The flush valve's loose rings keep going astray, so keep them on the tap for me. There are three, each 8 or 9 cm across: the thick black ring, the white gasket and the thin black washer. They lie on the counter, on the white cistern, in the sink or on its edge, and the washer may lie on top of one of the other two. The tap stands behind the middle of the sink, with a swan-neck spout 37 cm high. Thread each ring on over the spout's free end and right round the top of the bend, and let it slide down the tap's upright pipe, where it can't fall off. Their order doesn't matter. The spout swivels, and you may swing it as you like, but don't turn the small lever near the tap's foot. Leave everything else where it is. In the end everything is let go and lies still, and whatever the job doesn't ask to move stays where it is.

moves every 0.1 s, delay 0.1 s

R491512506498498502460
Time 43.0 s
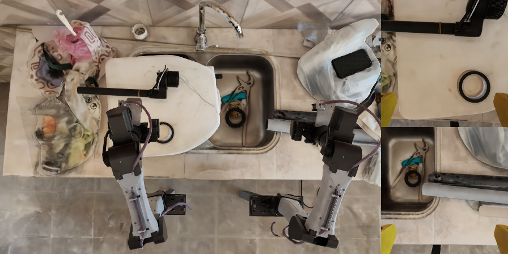C582 R597766287501591542600500498094 L460759290500587550600500501094

R482524513496496504460
R469541523495493505464
R461552530495492506482
R455558531495493506491
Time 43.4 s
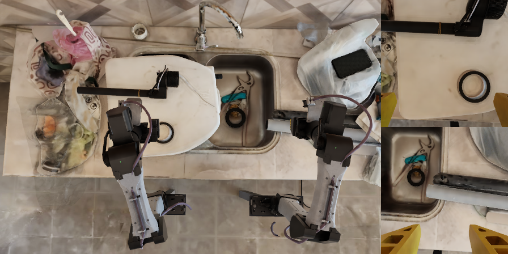C582 R592775293497592539600502504042 L460759290500587550600500501094

R453559530496493505500
R451558529499497503500
R452558528501500501500
R453558526504507499500
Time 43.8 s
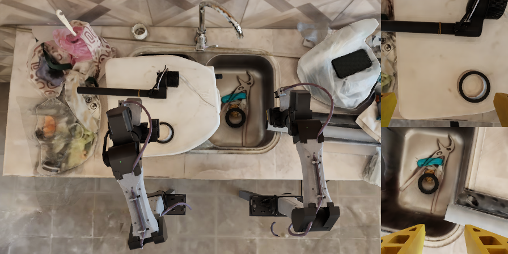C582 R575795305489592538599506515037 L460759290500587550600500501094

R455559526507513497500
R460563517507510497500
R465568509506506497500
R475573494501493496500
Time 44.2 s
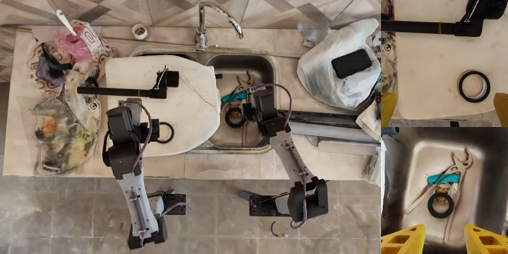C582 R558816314490587548599503514037 L460759290500587550600500501094

R478576484497482495500
R483575474495473494500
R481573470495465495500
R482561473495468497500
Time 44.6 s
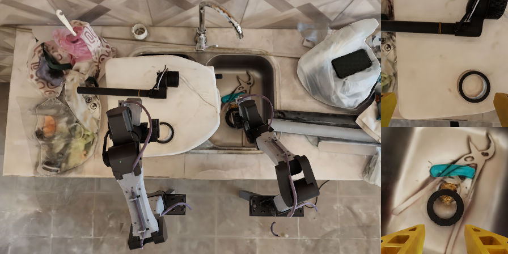C582 R552841310487588546596499528037 L460759290500587550600500501094

R484550478496474499500
R487527488498483501500
R490512493499489501500
R491501498500493502500
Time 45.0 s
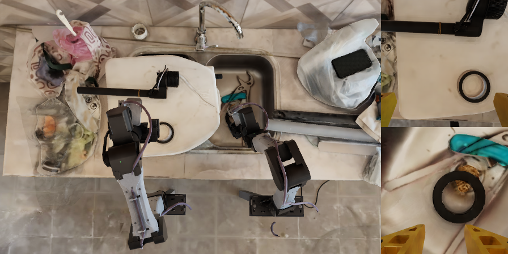C582 R550857304481590538588499548037 L460759290500587550600500501094

R492499500501496502500
R493500500501497502500
R494500500501497501500
R495501498
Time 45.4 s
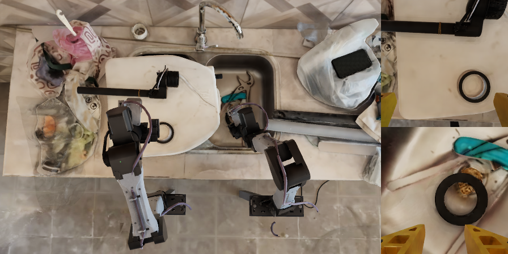C582 R549857304478590538586499551037 L460759290500587550600500501094

R497501498
R498501499
hold
hold
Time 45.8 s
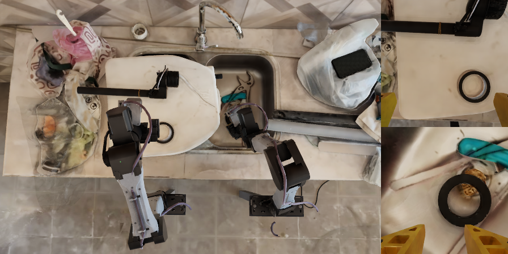C582 R548857303477590538585499553037 L460759290500587550600500501094

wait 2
R497511504
R493523508
R492535510
R490536516
R490528520
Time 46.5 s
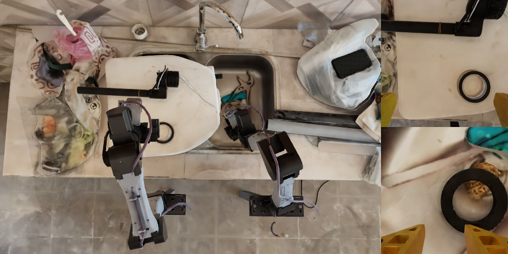C582 R547867303477591535584500554037 L460759290500587550600500501094

R491523519502502501500
R493516516502502501500
R494512515502503501500
R495504514503503501500
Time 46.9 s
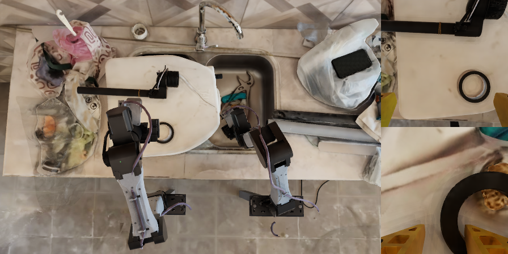C582 R545877305477591535584500555037 L460759290500587550600500501094

R496499512503503501500
R498496511502503501500
R499497511502503501500
R499497511502503501500
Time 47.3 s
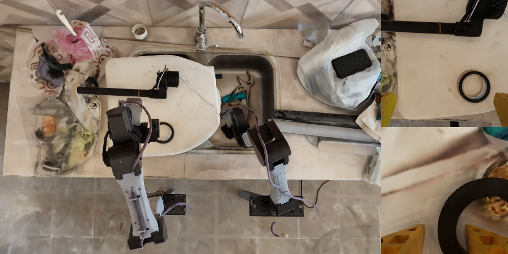C582 R544878305477591535584500555037 L460759290500587550600500501094

R499497511502503501500
R499497510502502501500
R500497507
R501499504
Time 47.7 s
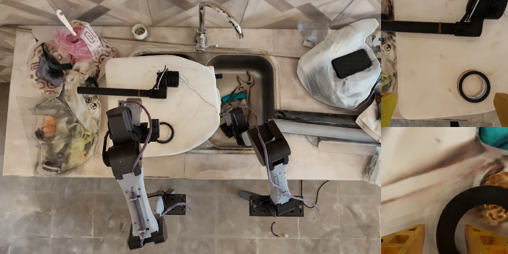C582 R543878307476590537584500554037 L460759290500587550600500501094

R502500502
R502500502
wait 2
R502489505500504502463 L504511493501509499460
R504478509500508504463 L507523486502518498460
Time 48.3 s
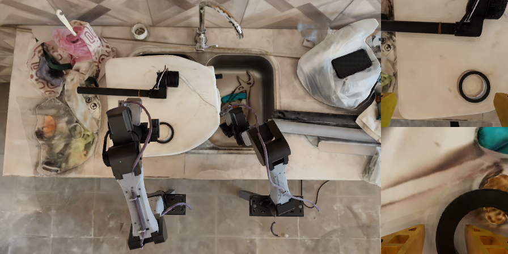C582 R543877308476590537584500554037 L460759290500587550600500501094

R507458522500519512482 L513536478507529498460
R509439534501530520483 L520539475513536499476
R509422548504539529483 L522536483512531499488
R508416552505542534490 L520530494510523499500
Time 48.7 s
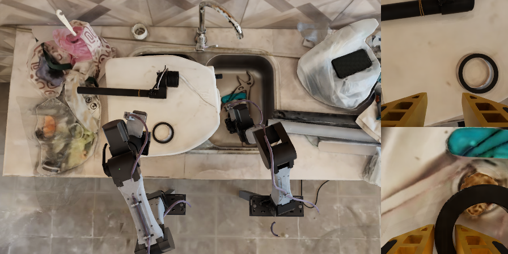C582 R547869312476589540593509535018 L462775283513586550598498479032

R510416548505542537490 L514516501507514499500
R512417543504541539490 L509505500504508499500
R513415538506538539490 L506495501504505499500
R512412537508535539490 L504493501504503499500
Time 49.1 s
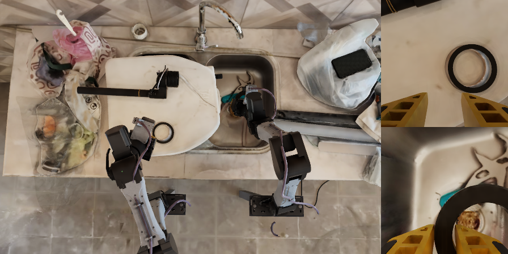C582 R551847328471577557592539494018 L465782282520584551594498465031

R505407533515529534490 L504493501504502499500
R498404531521523529490 L503493501504502499500
R486406521531516515490 L502494501504501499500
R478411511537512501490 L501496501
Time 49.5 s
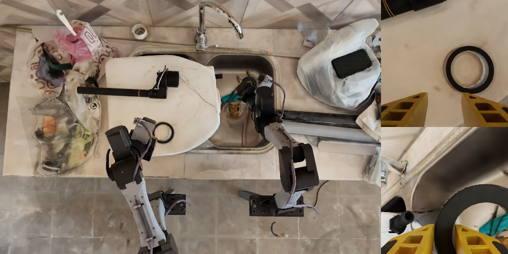C582 R552821340469553579570569481018 L466781282522582552593499463031

R470422494539513488490 L500498500
R475435483538518481490
R496448484530525486490
R514458488522530494490
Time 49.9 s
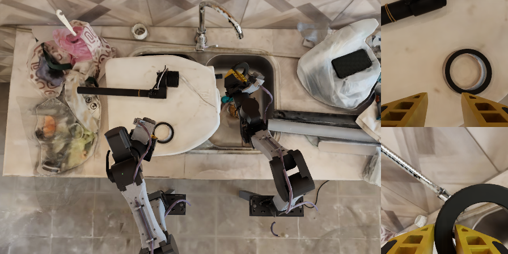C582 R539795343475514596569572507018 L466780282523581554593499463031

R522483493509524497490
R518500496501516497490
R511506497498509496490
R505504497499505496490
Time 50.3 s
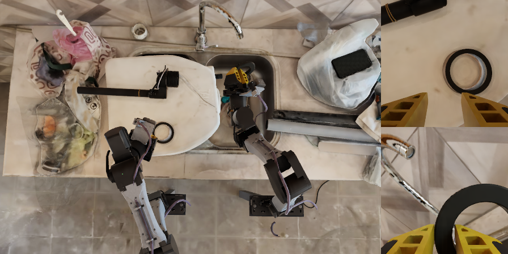C582 R542783341498495600572569505018 L466780282523581554593499463031

R501504497499503496490
R500504497499501497490
R499503497
R500502498
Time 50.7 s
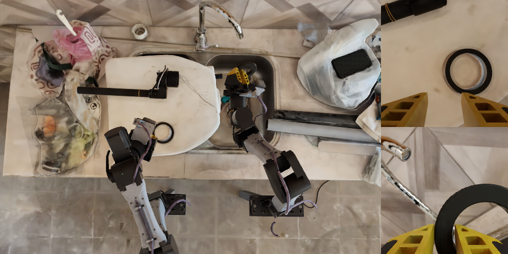C582 R543783341501495600574568503018 L466780282523581554593499463031

R500502498
R500502498
R500502498
hold
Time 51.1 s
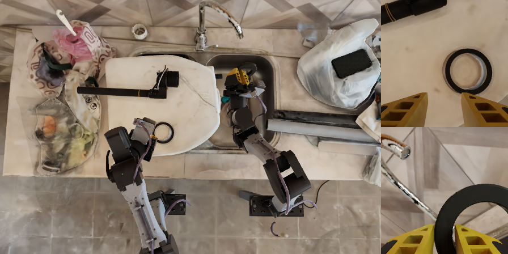C582 R543784341501495600574567502018 L466781282523581554593499463031

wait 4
R500498500
hold
R500498500
hold
R505494503502500509490 L502510507
R510491506505501518490 L504520513
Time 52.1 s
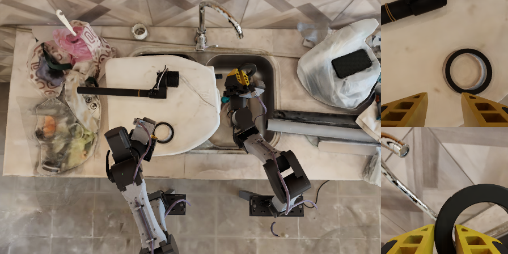C582 R543784340501496600574567502018 L466781282522581554593499463031

R516486508509500531490 L508531516
R520486509510499540490 L511537516496500499500
R523488514511497548490 L510537513495499499500
R522488517513494553490 L509535509495499499500
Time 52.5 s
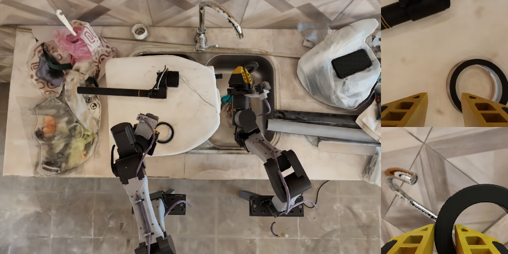C582 R547777341504485599552585511018 L467789288522579557592501462031

R515483522514489556490 L507527506496499499500
R510475527516486558490 L506522504496499499500
R505467529516483555490 L504515502496499500500
R502465530516481552490 L504509500497499500500
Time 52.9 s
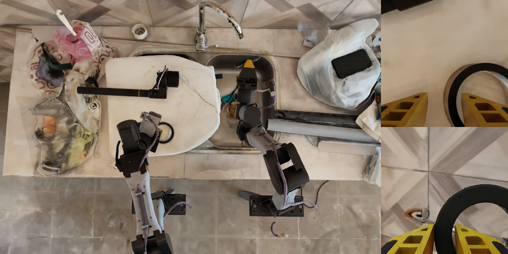C582 R552772346509474596500596526018 L469797291522580556593500463031

R499465527513482543490 L503506500
R497466525510484535490 L503505500
R495471519507488523490 L503503501
R494474515505492514490 L503503501
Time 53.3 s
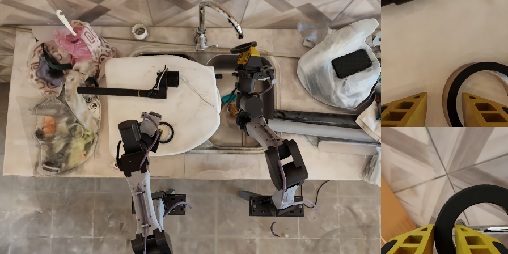C582 R551761352508465593457583535018 L469798290522581555593500463031

R496480514503494509490 L502502501
R497481515502495507490 L501502501
R498480515503496506490
R499479515504497506490
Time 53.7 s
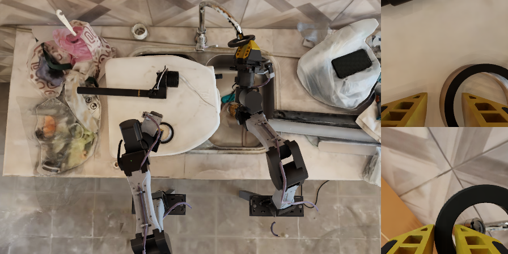C582 R550756355507464593448579534018 L469798291522581555593500463031

R501480516504498504490
R503483517503499503490
R504484516502500500490
R504483515502501499490
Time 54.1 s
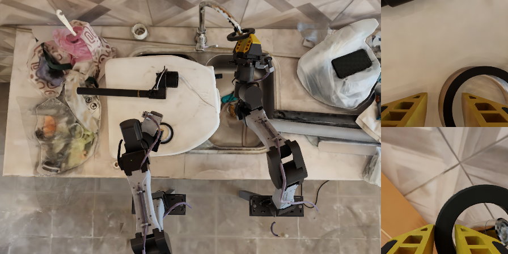C582 R549749358508462592444575536018 L469799291522581554593500463031

R498482512501502494490
R493482509500503489490
R487484508497504483490
R483483508496504479490
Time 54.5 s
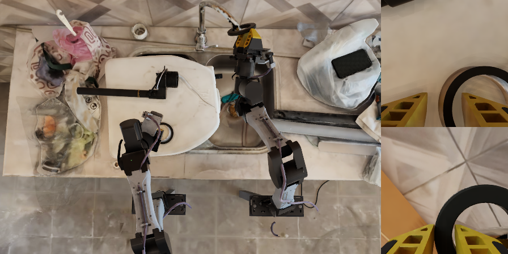C582 R549745360508462592448577537018 L469799291522581554593500463031

R478478509495503477490
R474472510495503475490
R472469512494503471490
R470470513493503468490
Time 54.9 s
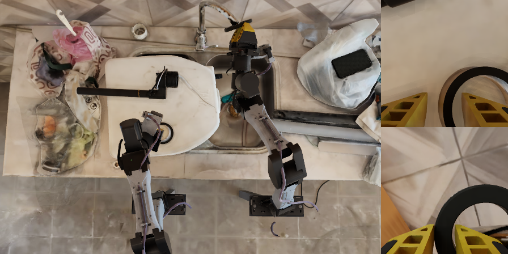C582 R544743364505470595467590530018 L469799291522581554593500463031

R471474513495504465490
R472481514496504463490
R472492515497505460490
R472497515498505459490
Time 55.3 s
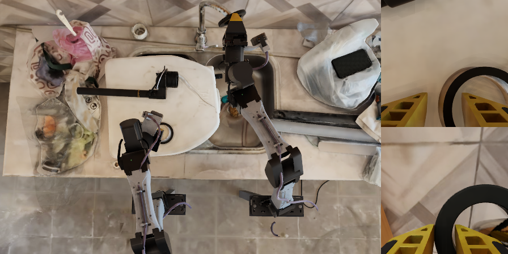C582 R534735368499480598504598520018 L469799291522581554593500463031

R472499514500504458490
R473500513502504458490
R474501513503504458490
R474504513503504457490
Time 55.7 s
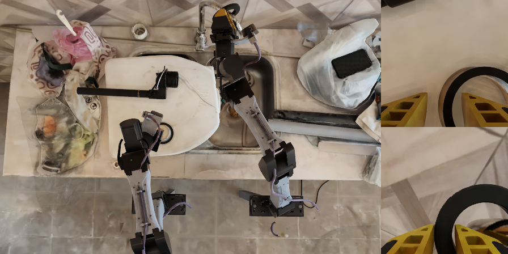C582 R526736371496482598542589518018 L469799291522581554593500463031

R474508513504503457490
R474509513505502456490
R474512515505500456490
R473513515506497457490
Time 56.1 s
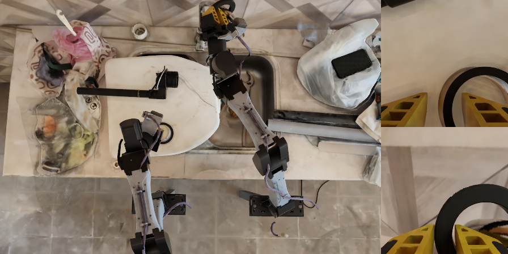C582 R519739375491483598575564518018 L469799291522581554593500463031

R473515517504494457490
R474517518502493458490
R478518517501491459490
R483519516500490460490
